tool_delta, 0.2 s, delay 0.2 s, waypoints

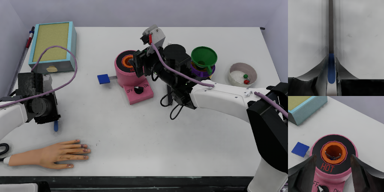R -18 548 478, -64 14 75, 76 -1 65, 55. L -322 697 319, -11 89 45, 97 0 24, 10. Camera 727, 0 86 51, 100 -1 0

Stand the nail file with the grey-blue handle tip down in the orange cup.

R500500500500500500501 L515501491500504500490
